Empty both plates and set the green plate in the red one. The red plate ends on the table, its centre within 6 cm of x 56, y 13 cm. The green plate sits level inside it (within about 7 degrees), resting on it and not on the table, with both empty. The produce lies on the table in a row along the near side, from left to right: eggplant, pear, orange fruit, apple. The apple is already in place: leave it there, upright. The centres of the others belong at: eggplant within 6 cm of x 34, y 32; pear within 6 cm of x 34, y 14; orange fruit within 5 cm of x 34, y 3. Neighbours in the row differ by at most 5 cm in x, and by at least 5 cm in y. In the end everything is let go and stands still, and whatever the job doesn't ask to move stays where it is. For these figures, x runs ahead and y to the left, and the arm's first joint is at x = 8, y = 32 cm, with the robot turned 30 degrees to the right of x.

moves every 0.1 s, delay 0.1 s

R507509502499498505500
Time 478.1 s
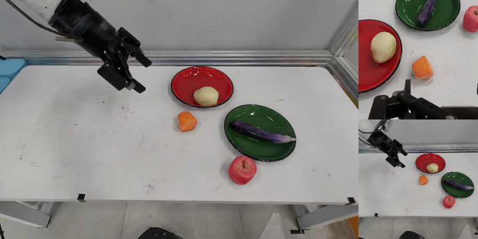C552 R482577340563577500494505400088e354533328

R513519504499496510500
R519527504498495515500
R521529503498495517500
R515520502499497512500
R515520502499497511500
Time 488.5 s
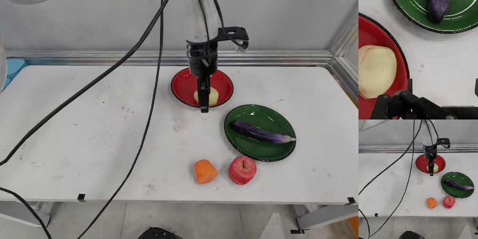C552 R521609353515598487485489402083e431522347

R502497536498505496500
R502497534497505496500
R502498529497505497500
R503499523498504498500
R503498518499503498500
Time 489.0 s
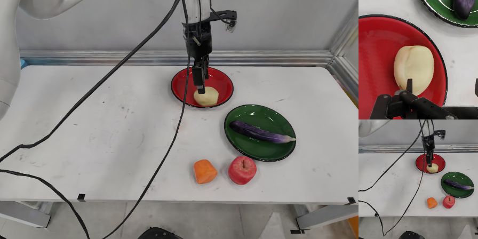C552 R522608369519596482475487404083e435528349

R502498513
R502499511499502499500
R502499509
R502499507499501499500
R502499506
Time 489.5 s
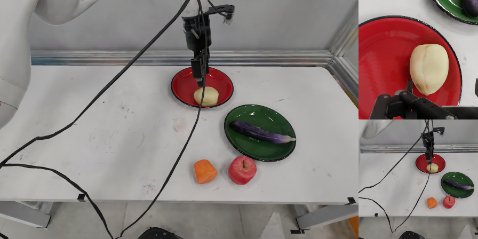C552 R522607375520596480472486405083e440530349

R501499506499501499500
R501499505
R501499505500502499500
R502499504
R501500502
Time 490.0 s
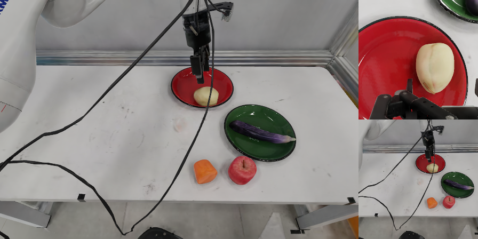C552 R522607378521595479470486406083e442531349

hold
hold
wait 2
R503508497501502500500
R505517495502503500500
R506528492502504501500
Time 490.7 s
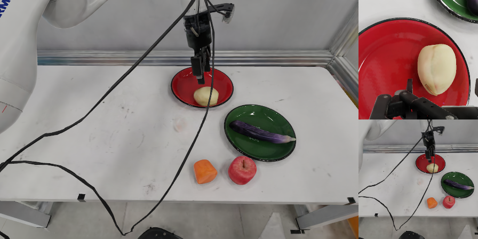C552 R524610377521596480467488406083e442533349

R505533492503504501500
R502523495502503501500
R501520496
R503523497
R503523495
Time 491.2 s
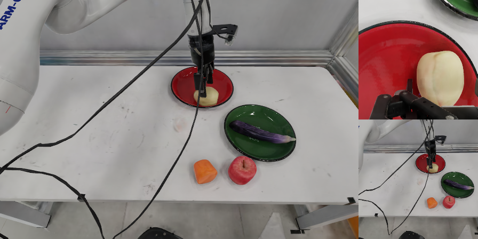C552 R527623374519596482463490407083e441537351

R501516497
R501509499
R500508500
R499505500500500500460
R499502500500500500460
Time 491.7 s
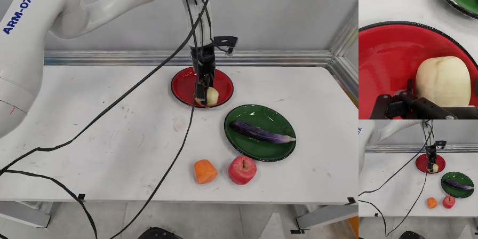C552 R527628373519596482463490408073e440540352

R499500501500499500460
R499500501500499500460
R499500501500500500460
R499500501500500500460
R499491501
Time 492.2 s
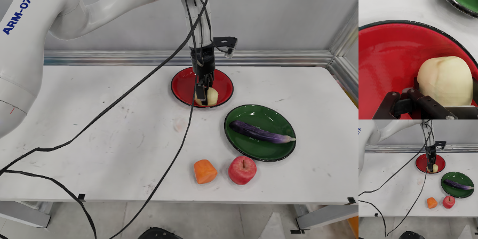C552 R527628373519596482463490407068e440539352

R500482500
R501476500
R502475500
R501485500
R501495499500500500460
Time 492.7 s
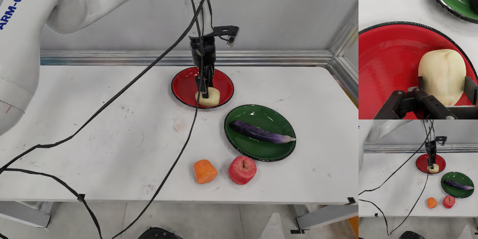C552 R527618374520596483464491407039e441536351

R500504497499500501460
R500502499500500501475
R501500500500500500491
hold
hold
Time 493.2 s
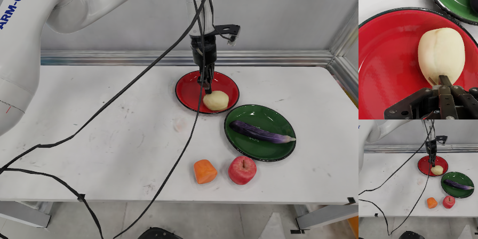C552 R527619373519597482464490407000e443535350

hold
R505488499498497499540
R510476498497494499540
R513469499497493499540
R515468498497494499540
R509481498498497499540
R505494498500499499532
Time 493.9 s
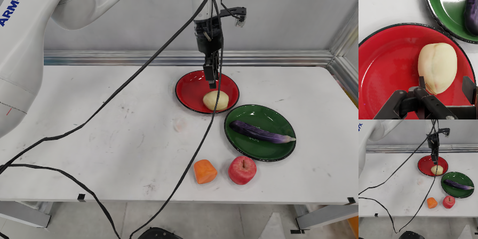C552 R532607372523595479473485405071e448532347

R500500499500500500516
R499500501500500500505
hold
hold
hold
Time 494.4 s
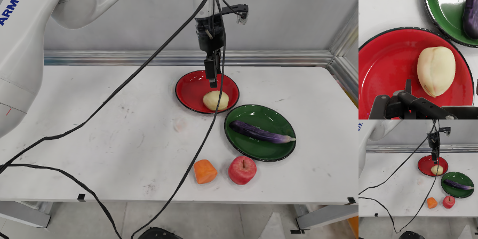C552 R532607372523595479473485405086e448532347

R501509498501502501500
R502518495502505501500
R504529493503507502500
R504535492504508502500
R502523495503505501500
R501520495
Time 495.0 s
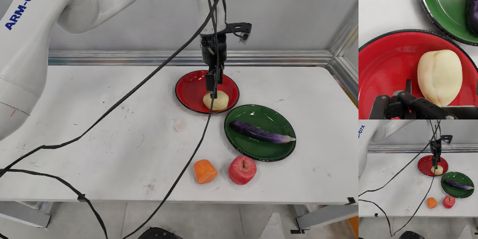C552 R535619369519597482463489408086e448535348

R502522498
R502522496
R501516497
R501509499
R500508499
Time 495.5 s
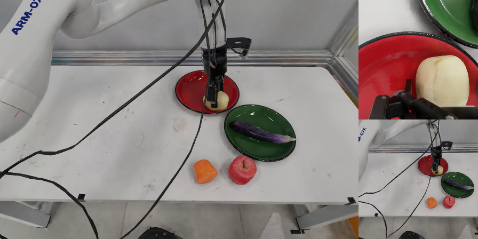C552 R536627368519597482463490408086e447539350

R499505500500500500460
R499502500500500500460
R499501501500499500460
R499500501500500500460
R499500501500500500460
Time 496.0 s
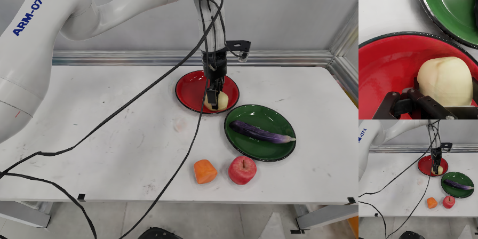C552 R536628368519596482463490408068e447539350

R499500501500500501460
R499491500
R500483500
R501477500
R501476500
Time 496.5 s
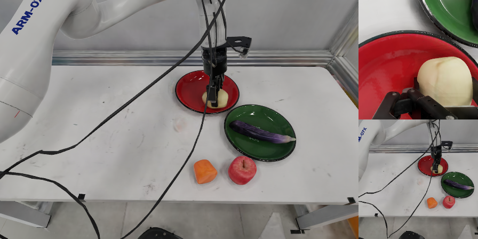C552 R535623368518597482463490408068e448537349

R501485499
R501494499
hold
hold
R496493493
R491486486
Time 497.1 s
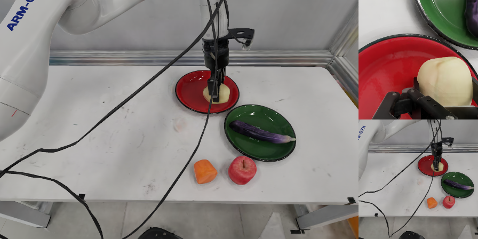C552 R535619367518597482463489408068e446534348

R485486478
R480491474500499499490
R478495473
R478497474500499499490
R479498472500498500490
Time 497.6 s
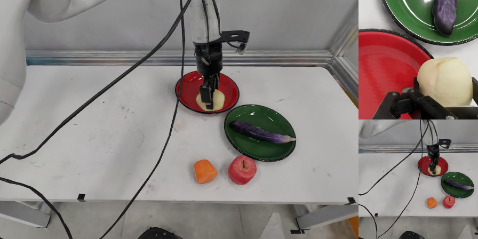C552 R527615353519597482465489407068e434529349

R478498470
R486498483
R486499484
R483500477500498499490
R478499470
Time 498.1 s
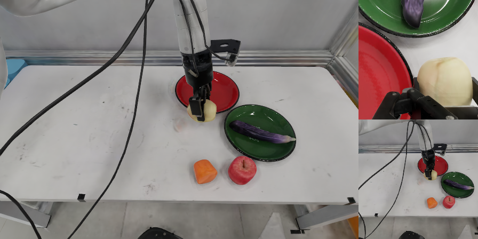C552 R519615341519596482467489406068e423526349

R485499483
R486499483
R483499476501499500490
R479499470501499500490
R487499483
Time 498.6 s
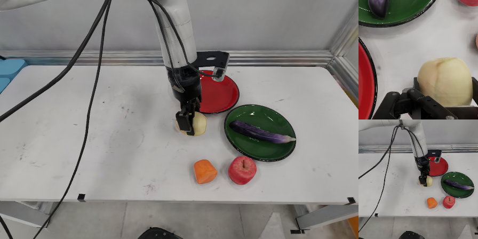C552 R510615328520597483468490406068e413523348

R486499483500499500490
R483500476
R478499470
R487499483
R488501483500499500490
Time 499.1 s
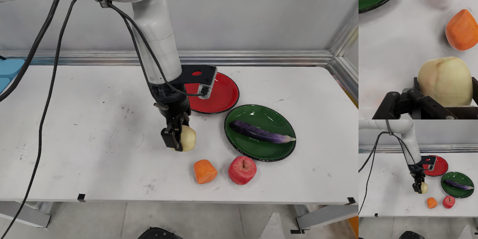C552 R502615317520597483469490406068e406521346

R484503476
R478504470500499500490
R482510475
R486515481
R489517486
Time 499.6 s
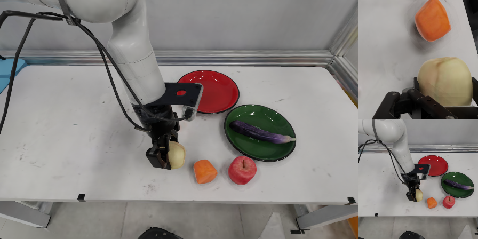C552 R495619305520596483471489405068e401519344

R491514489
R493510492
R496509496
R498510498
R499509499
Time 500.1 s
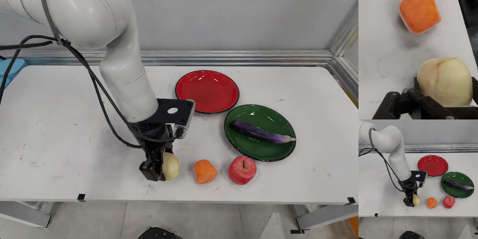C552 R492624302520596483471490405068e400520345

R499507499
R499507499
R498507499
R498507499
R499506499
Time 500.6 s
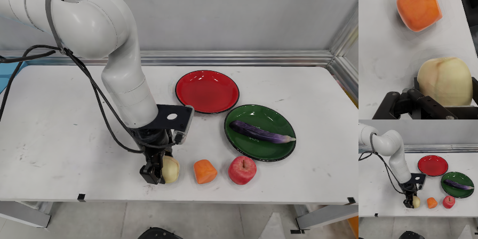C552 R492628301520596483471490405068e400522346

R499503500500499500520
R500501500500499500520
R500500501500500500517
hold
hold
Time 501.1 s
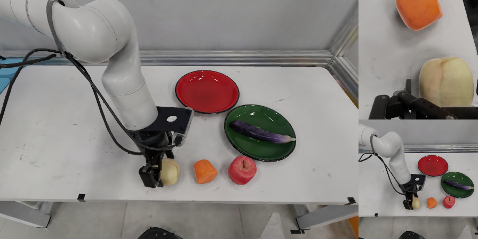C552 R492628301520596483471489405086e400522345

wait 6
R498489502
R495477503
R510467509
R523464514
R533475515502500500495
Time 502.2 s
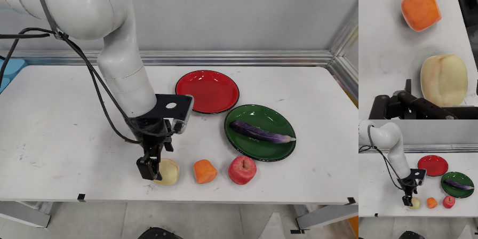C552 R494617305520596483472489405086e401519344

R534488514503501502495
R534495513503503503500
R522497507501502502500
R523499507501501502493
R529499511502502503493
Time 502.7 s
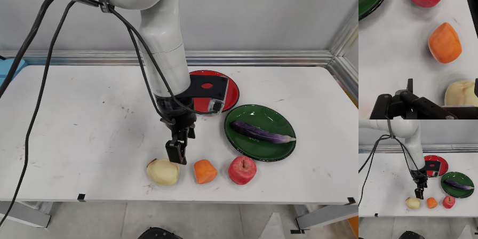C552 R508613311517597486470491405080e416515343

R535499513503503503495
R522500507502502502500
R523500508502501502494
R528500512502502503494
R535500513503502503500
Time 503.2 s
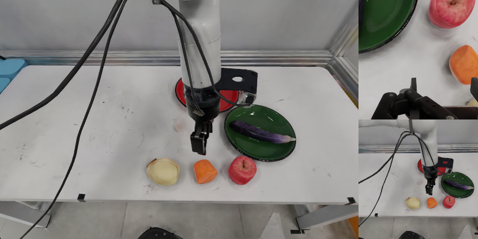C552 R522613317513599489467494406070e432514342

R523501507502501502500
R523501507502502502494
R528500511502502502494
R536501512503502503500
R523501507502502502500
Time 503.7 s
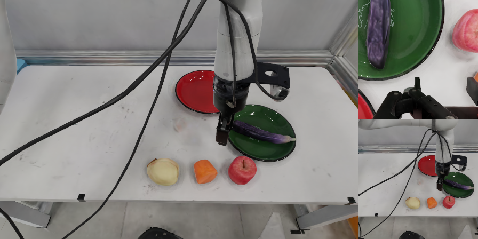C552 R536612324509599493465496406064e449515338

R524501506502502502500
R528500511502502503500
R536500512502502503500
R524502506
R522501506502501502500
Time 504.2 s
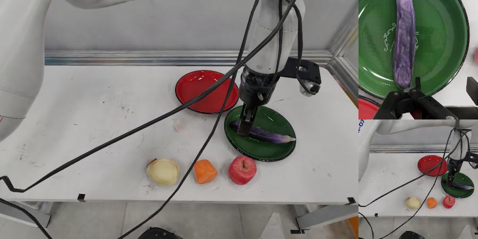C552 R549612329505600495462497407064e466518332

R524500509502501502500
R526500507502501502500
R521502504502501502500
R515501503
R513501502501501501500
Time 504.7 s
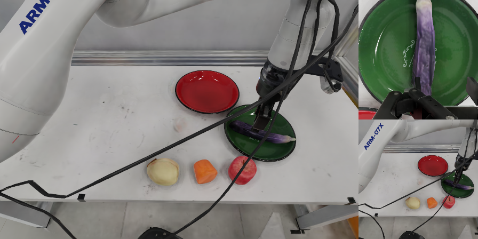C552 R559612333502600498461499408064e479522325

R511501503
R510501502
R507501501501501501500
R506500501
R507500500
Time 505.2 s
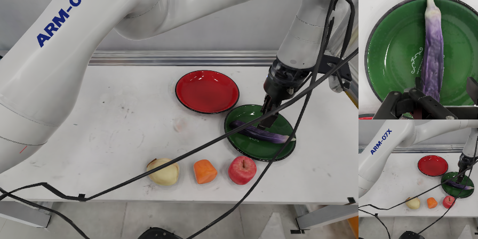C552 R563612335501600499460500408064e485524321

R507500501
R506501502
R504501500
R502501499
hold
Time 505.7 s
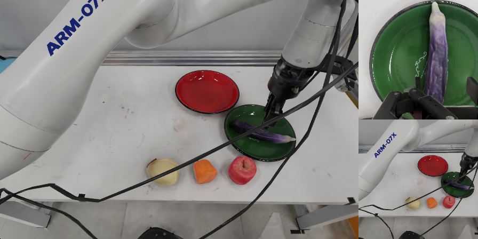C552 R565612335501600499460500408064e488526319

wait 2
R501512499501501501500
R502523499
R502533497500502500500
R501536498
R499525500
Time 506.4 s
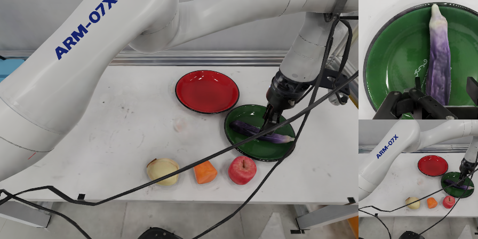C552 R566623335501600500458501409064e489530321

R499517501
R500514501
R499513500
R499510500
R500505501500500500460
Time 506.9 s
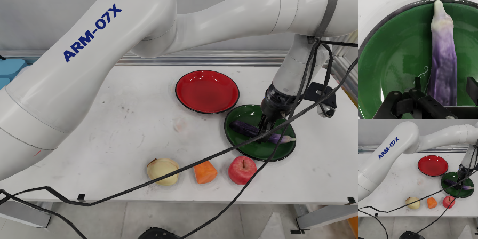C552 R566630335500600500458500409064e488533324

R500502501500500500460
R500500501500500500460
R500500500500500500465
R500500500500500500466
R500500500500500500466
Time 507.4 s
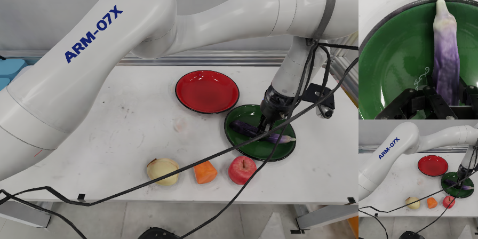C552 R566631335500600500458500409034e488533324

R500500500500500500467
R500491500
R500482500
R501476500
R501476499
R501485499
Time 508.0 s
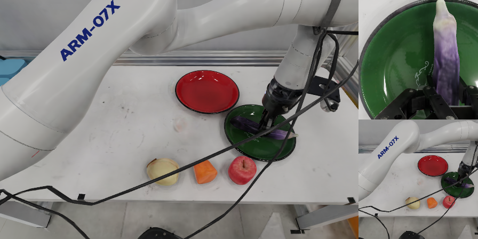C552 R566623335500600500458500409034e488531322

R501494499
hold
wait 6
R498489499
R495477499
R480469496
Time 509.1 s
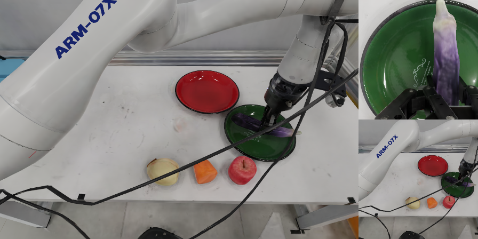C552 R565618334500600500457500409034e485527322

R466468493
R460476495
R462485497500499500490
R463491495
R478494497
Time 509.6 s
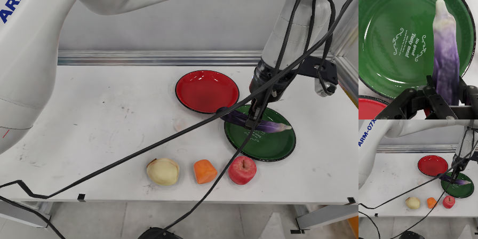C552 R547609330499600500458500409034e470516328

R477496497500499499490
R470498494
R462497494
R477497498
R477499497500499500490
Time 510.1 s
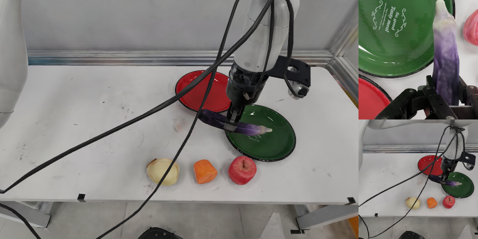C552 R534607327500600500459500409034e456511333

R471500494
R463499493
R477498497
R478498496500499499490
R471499494
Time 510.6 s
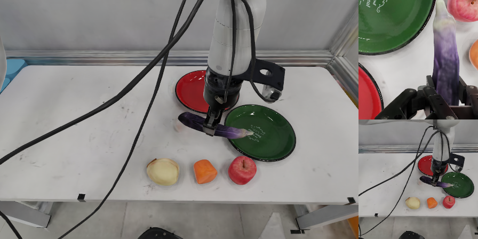C552 R522608323500600500460500408034e443508335

R463499493500499500490
R477499497
R478499496
R471500494500499500490
R463499493
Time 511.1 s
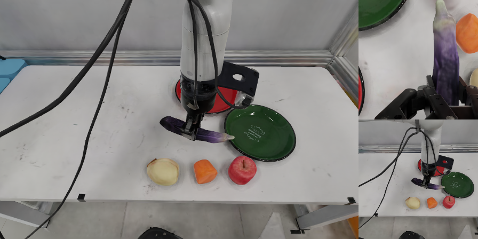C552 R507608320499600500461500408034e431506336

R477499496
R478499496500499499490
R471499493
R463499493
R478499496
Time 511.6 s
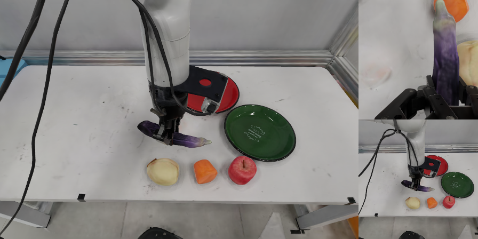C552 R492607316500600500462500407034e417505337

R478499496500498500490
R471499493
R463499492
R477499496
R478500496
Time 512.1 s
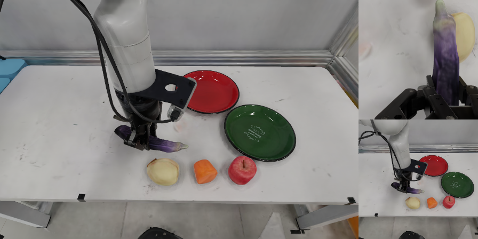C552 R479607313500600500464500407034e404505335

R471500494
R464500492500499500490
R478499496
R478502496
R471505493500499499490
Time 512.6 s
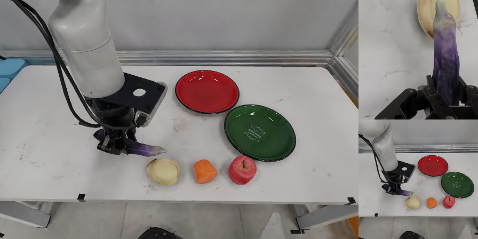C552 R466608310499600500464500407034e391507334

R464507492
R479504496
R481509496
R476516494500499500490
R469521493
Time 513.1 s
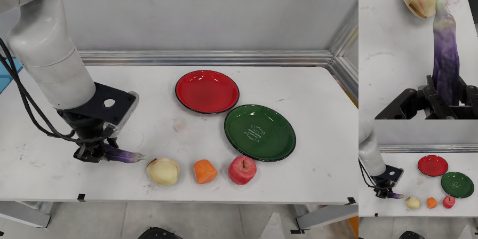C552 R452613306500600500465500406034e380511332

R482512496
R489516498
R491522498
R488524497
R491519497
